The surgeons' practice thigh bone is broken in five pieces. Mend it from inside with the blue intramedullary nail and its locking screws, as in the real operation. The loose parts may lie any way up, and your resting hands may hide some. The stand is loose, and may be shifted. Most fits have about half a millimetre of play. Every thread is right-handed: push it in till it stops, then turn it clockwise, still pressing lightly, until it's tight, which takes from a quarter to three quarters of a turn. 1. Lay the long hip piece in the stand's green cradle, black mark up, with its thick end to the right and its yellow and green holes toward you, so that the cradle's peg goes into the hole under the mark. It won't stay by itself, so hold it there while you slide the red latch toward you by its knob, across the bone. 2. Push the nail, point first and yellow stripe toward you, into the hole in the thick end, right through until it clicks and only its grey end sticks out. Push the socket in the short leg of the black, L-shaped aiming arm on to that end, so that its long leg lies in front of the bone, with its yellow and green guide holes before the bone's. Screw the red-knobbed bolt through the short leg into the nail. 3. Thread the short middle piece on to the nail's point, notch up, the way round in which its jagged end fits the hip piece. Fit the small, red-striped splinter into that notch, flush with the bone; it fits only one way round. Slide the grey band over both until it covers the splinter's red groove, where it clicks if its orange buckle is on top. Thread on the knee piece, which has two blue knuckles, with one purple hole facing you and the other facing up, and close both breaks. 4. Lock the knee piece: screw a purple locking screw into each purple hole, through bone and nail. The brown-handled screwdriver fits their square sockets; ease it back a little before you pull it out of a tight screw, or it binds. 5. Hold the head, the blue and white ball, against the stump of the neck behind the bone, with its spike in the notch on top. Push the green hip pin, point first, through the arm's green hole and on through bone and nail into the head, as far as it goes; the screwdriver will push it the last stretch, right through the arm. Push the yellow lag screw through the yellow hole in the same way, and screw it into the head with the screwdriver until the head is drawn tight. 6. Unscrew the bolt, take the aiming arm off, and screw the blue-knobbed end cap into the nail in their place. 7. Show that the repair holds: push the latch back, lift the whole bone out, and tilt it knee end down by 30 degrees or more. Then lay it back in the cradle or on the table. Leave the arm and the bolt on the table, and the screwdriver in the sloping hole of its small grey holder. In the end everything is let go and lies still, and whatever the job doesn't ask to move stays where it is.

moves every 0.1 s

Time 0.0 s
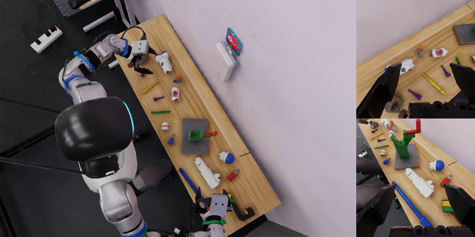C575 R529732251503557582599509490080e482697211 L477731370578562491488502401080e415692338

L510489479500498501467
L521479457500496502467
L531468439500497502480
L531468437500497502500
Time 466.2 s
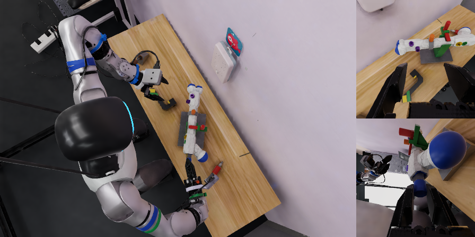C575 R509742278480511597519598493019e496697226 L489717335576563485479502402060e433650351

R504497499501502504490
R504497499
R504497500
R505497500
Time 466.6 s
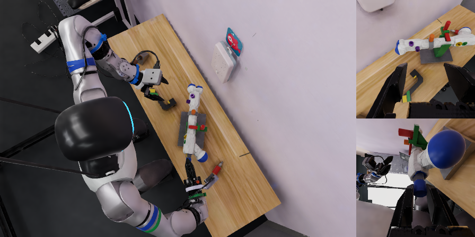C575 R509741278480510597516598493019e496698226 L489717335576563485479502402060e433650351

R504498500
R504498500
R503498500
R502498500
R502498501
R502498501
R502498500
R501498501
R501498500
R502499500
R502499500
hold
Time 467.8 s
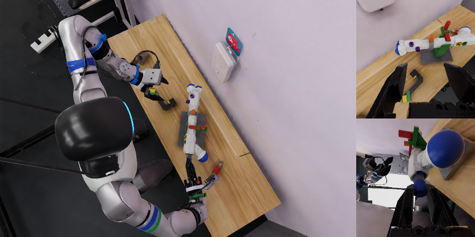C575 R509741278481510598516598493019e496698226 L489717335576563485479502402060e433650351

hold
hold
hold
R500499500501500500524
R500499500501500500524
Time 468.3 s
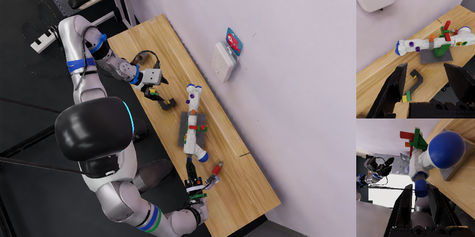C575 R510740278482508598517598495031e496698226 L489717335576563485479502402060e433650351

R500500500500500499518
R495507498496499501500
R494507498497499501500
R495506498
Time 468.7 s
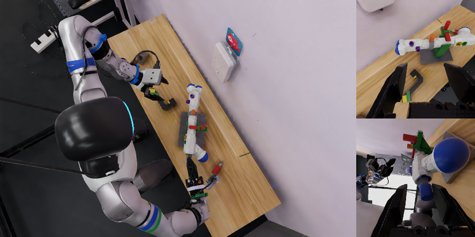C575 R510740278482508598517598495041e496697226 L489717335576563485479502402060e433650351

R497504499
R498504500496500481500
R498504500493502462500
R499498505494501448500
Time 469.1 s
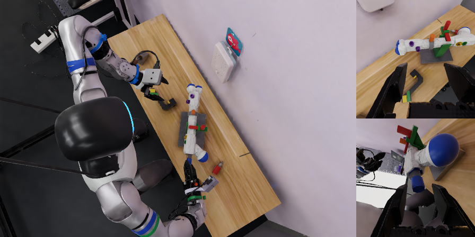C575 R509744275487522597541590486041e494695219 L489717335576563485479502402060e433650351

R501494510496501445500
R504492510497499443500
R505491507497499442500
R504492505496499442500
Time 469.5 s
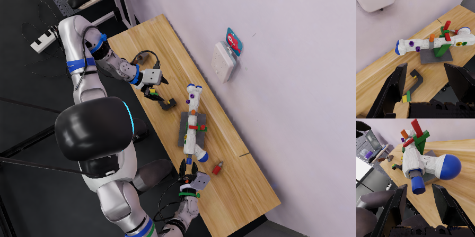C575 R511744276506534594587544479041e489693212 L489717335576563485479502402060e433650351

R502493504496499443500
R500493503495498444500
R497494504495496445500
R496495503494496445500
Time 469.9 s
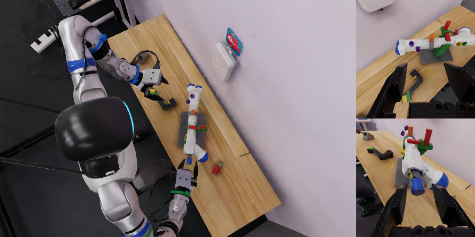C575 R512743277527531591595478479041e485695211 L489717335576563485479502402060e433650351

R498495502494496444500
R499495501493496444500
R499497501492495444500
R499497501495496463500
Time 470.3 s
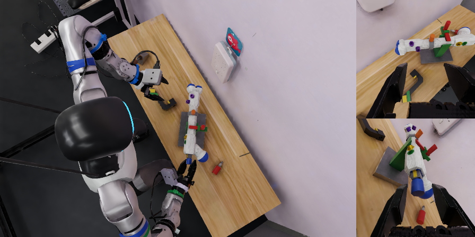C575 R513742277539517591563424488041e483698212 L489717335576563485479502402060e433650351

R499498501498498482500
R499498500500500496500
R498499501
R498499501
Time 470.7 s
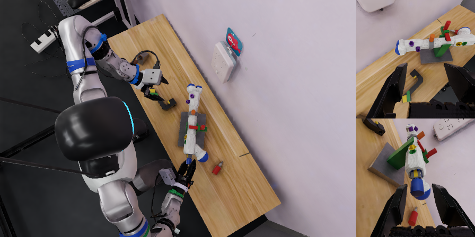C575 R513742277540515591556418489041e482698212 L489717335576563485479502402060e433650351

R498499500
R498499501
hold
hold
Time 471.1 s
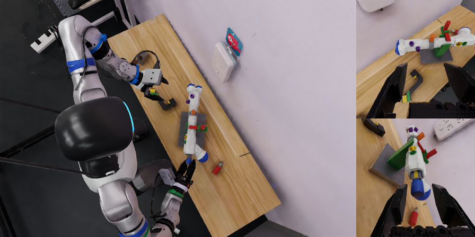C575 R513742277539515591556418489041e482698212 L489717335576563485479502402060e433650351

hold
hold
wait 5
R500500500500500500460
R500500500500500500460
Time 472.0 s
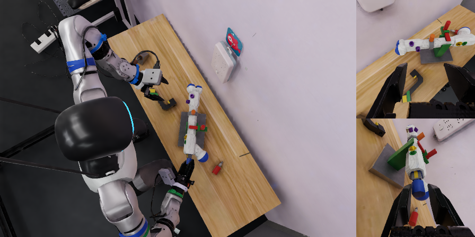C575 R513742277539515591556418489024e482698212 L489717335576563485479502402060e433650351

R500500500500500500474
R500500500500500500481
R500500500500500500481
R500500500500500500481
R499499501502500517490
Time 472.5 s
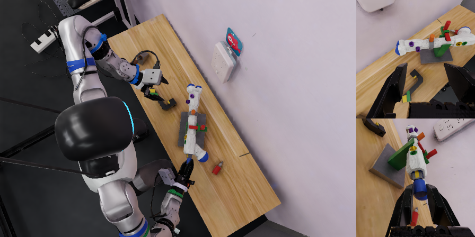C575 R512742277539516591558419489020e482698212 L489717335576563485479502402060e433650351

R498498502503499533490
R499496502505500546490
R499496502506501549490
R499496502506502549490
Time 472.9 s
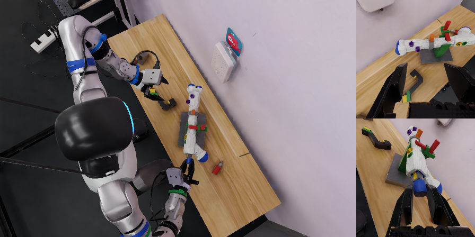C575 R512742277527530591589457487020e485695211 L489717335576563485479502402060e433650351

R501496501506502549490
R500496501506502549490
R501495501506502549490
R501494501506502549490
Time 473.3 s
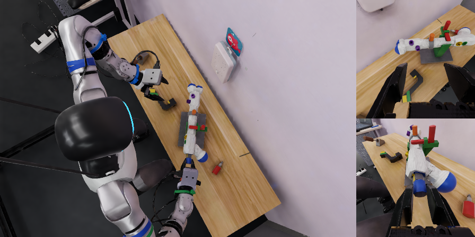C575 R510743277509537592598514485020e488692211 L489717335576563485479502402060e433650351

R503493501506503549490
R505493501506503549490
R506493500506503549490
R507492501506504549490
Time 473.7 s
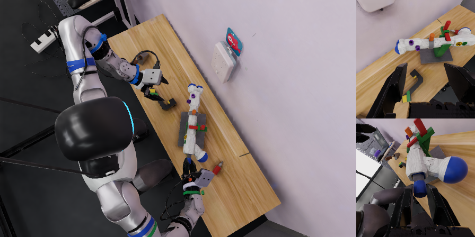C575 R510742278489533594573567485020e493692215 L489717335576563485479502402060e433650351

R507493500506504549490
R507492501506504549490
R508493500505504550490
R508493501504504533490
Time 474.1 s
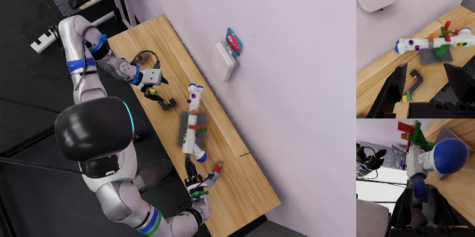C575 R509742278475518595525596488021e497695224 L489717335576563485479502402060e433650351

R509494499502505516490
R509493499502504503490
R508494499502502500490
R509494499
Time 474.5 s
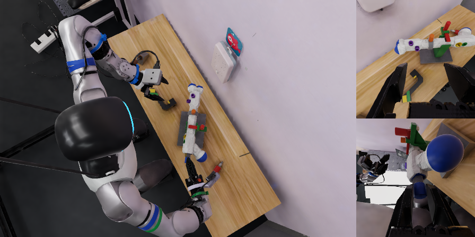C575 R509741278476516596516598488020e498696227 L489717335576563485479502402060e433650351

R508494500
R507494500
R506495500
R505495500
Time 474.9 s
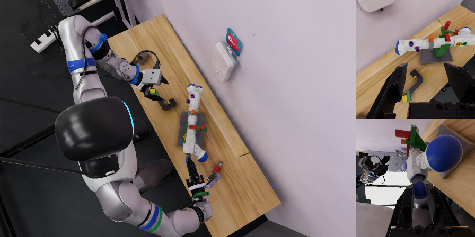C575 R510741278477516596516598488020e498696227 L489717335576563485479502402060e433650351

R504495500
R502496501
R501497501
hold
hold
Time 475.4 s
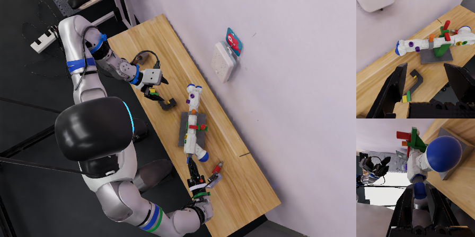C575 R511741278477516596517598488020e498696227 L489717335576563485479502402060e433650351

hold
hold
R500499500500500500523
R500499500500500500523
R500500500500500500517
